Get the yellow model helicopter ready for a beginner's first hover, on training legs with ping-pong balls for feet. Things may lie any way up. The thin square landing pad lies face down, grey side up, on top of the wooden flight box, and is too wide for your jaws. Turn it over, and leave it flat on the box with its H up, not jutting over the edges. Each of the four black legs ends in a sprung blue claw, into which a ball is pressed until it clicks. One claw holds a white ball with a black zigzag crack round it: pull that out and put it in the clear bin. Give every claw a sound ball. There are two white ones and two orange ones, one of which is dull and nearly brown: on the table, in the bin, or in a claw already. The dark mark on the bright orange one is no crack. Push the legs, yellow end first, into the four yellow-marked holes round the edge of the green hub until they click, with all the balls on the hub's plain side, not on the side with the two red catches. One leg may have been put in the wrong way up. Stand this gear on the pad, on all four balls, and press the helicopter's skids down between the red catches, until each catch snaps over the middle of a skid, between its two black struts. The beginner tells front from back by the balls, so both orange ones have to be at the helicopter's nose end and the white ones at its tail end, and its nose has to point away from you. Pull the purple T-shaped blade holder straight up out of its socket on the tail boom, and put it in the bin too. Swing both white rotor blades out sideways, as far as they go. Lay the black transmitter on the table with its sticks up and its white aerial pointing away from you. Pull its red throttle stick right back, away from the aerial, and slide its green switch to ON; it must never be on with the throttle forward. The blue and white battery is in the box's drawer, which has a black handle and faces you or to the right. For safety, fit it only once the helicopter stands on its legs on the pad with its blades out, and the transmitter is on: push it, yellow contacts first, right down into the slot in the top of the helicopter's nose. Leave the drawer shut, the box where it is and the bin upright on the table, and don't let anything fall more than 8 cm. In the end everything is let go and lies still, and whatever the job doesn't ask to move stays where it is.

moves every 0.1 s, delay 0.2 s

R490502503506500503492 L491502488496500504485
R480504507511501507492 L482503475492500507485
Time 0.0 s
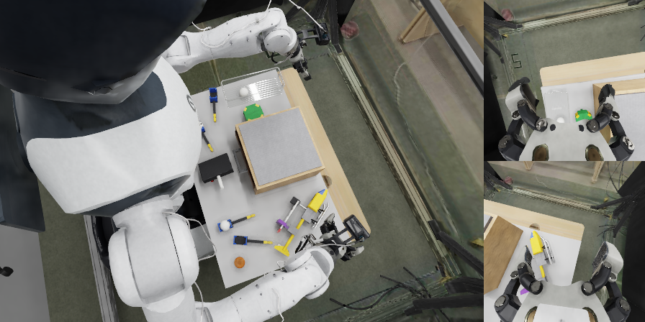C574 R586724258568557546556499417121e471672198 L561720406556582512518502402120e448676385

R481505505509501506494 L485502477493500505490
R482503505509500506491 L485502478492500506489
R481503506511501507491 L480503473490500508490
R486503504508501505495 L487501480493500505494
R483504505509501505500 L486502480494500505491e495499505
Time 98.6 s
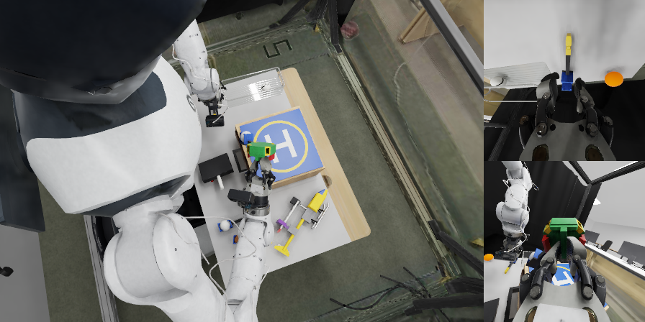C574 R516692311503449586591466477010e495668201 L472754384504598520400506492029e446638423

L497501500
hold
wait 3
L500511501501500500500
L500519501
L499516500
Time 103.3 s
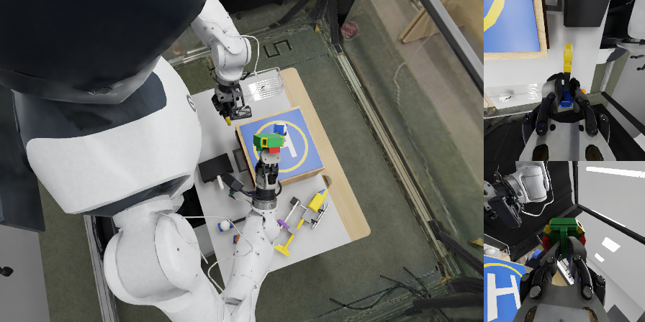C574 R521681314502445584535422448010e492670202 L486723357486593466408475468009e445628426

R503492503501507488491e488507502 L515474480488494503492
R503492502501506489491e485509502 L515476482490495502492
R505492501501507491491 L516476481490495502492
R503492501501507489491 L515474479489494503492
R502493502501506490491e486508504 L515476482490494502492
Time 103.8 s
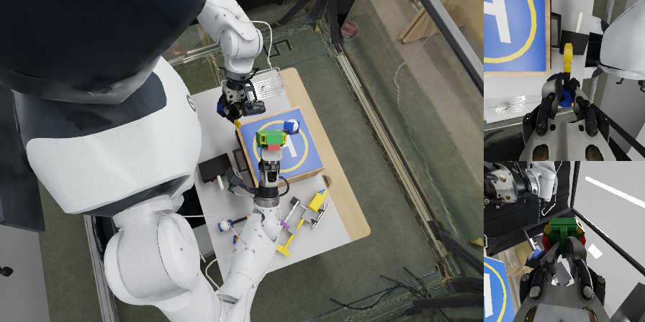C574 R522678315501445583513417445010e489672203 L493711346485583446414462465009e447626426

R503494502501506491491e482511506 L514478483490495502492
R503493501501507491491 L513479484491496502492e503505498
R503494501501506492491 L512482486493496502492e503505498
R502495501501504494491e485509507 L508486488494497502492
R502497500500502496491e482510508 L505492493497498501492
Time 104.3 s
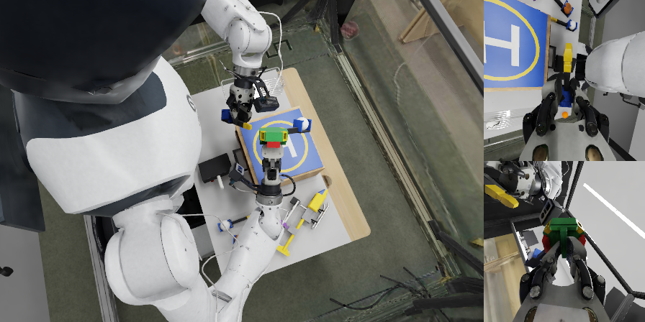C574 R523675316499444583492418444010e484675205 L499700337487572432420452465009e449627425

R502498499 L506493495
L507493495
L507493496
Re484508509 L506494497499500499492
Re480510511 L506494497
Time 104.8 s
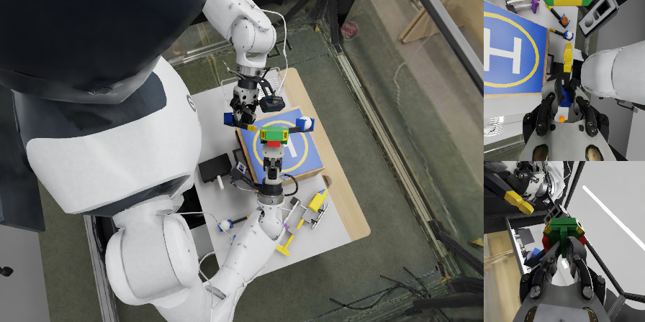C574 R524675316499444583488418444010e479678207 L501696334487570430421450465009e451627425

R501499499 L506494497
L505494497
L505495498
Re486507509 L503497499
Re486507509 L502498500
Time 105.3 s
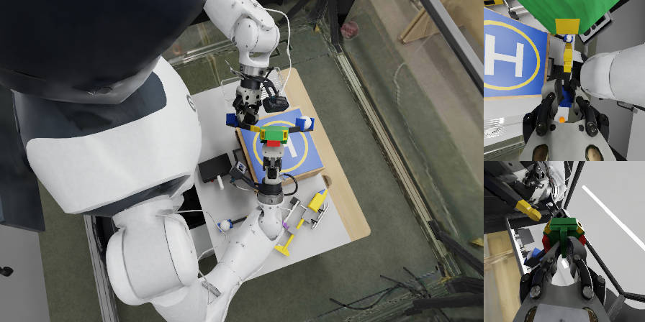C574 R524674316499444583488418444010e475680209 L503694332488569429421450465009e452627424

hold
hold
hold
L503497500501498500492
L504495500502497500492
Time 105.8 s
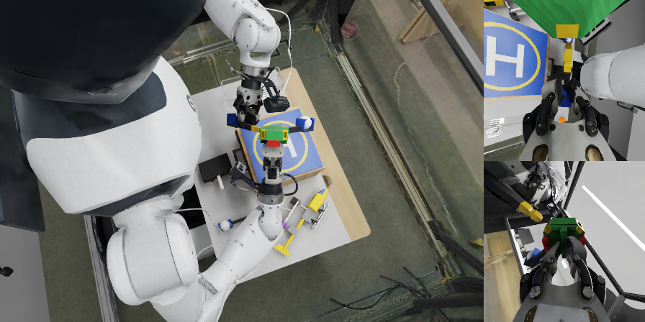C574 R524674316499444583488418444010e473681210 L504694332488569429421450465009e453626424

L502495499
L502495499
L503496498
L504495497
L504496498
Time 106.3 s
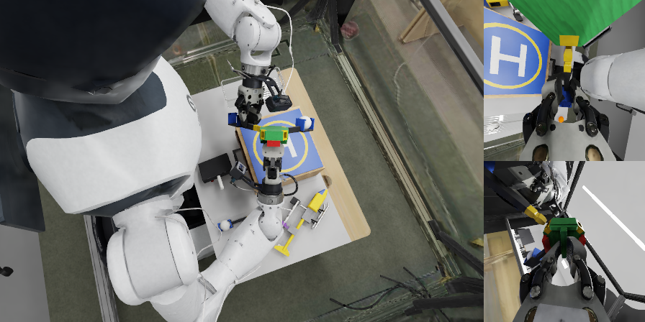C574 R524674316499444583488418444010e472681211 L505692332490570430422451462009e453626424

L505496498
L505495497
L504496498
L505496498
L505495497
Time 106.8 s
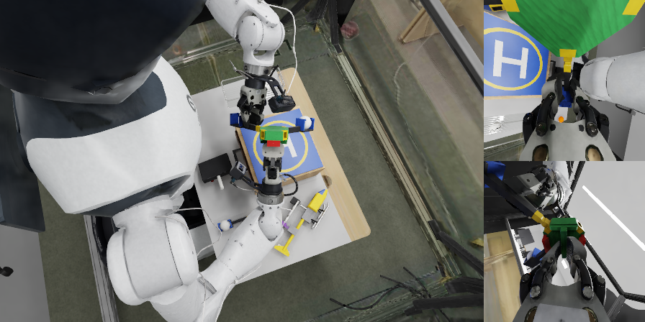C574 R524674316499444583488418444010e472681211 L507690331489571430422451462009e455625423

L505495497
L505496498
L505495497
L505495497
L505495497
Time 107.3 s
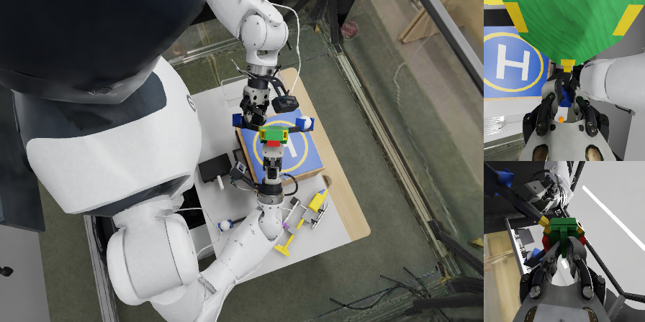C574 R524674316499444583488418444010e472681211 L509688329489571430422451462009e457625423

L505495497
L505495497
L505495497
L505495497
L504496498
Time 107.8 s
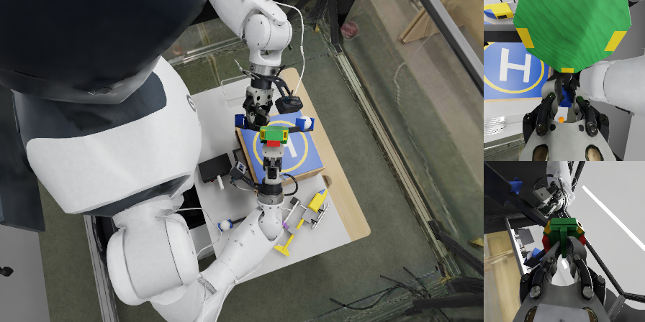C574 R524674316499444583488418444010e472681211 L511686328489570430422451462009e459624422

L504496498
L503496498
L503497498
L503497498
L503497498
L502497498
L502497498
L503497498
L502497498500499500520
L502497498500499500520
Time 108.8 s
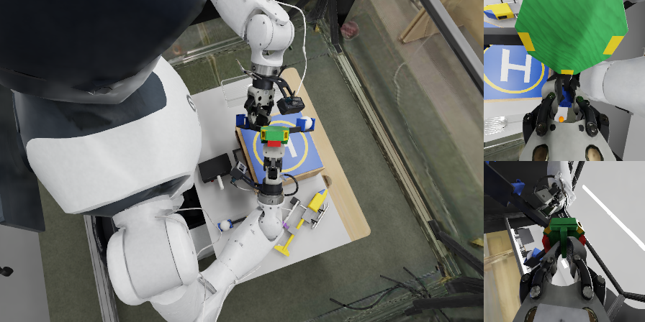C574 R524674316499444583488418444010e472681211 L512685328489571430422450462009e460624421

L501498499500500499515
hold
hold
hold
hold
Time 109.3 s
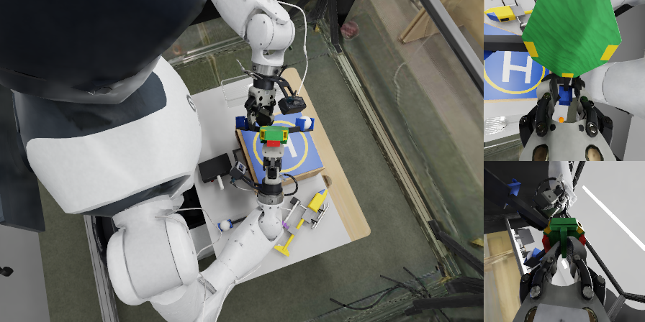C574 R524675316499444583488418444010e472681211 L512685327490571430422451461028e459623422

L501487514
L504473527
L506471535501499500500
L503476538503498500500
L493498531506497501500
L484517521508496502500
L476528516508497503500
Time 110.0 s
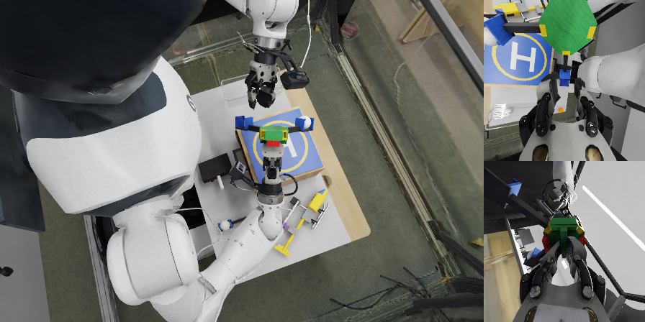C574 R523675316499444583488418444010e472681211 L512674342491573433423452458028e453618425

L484519510505498502500
L484518511505498503506
L480523514507497503506
L475529517508496504500
L483518509505498503500
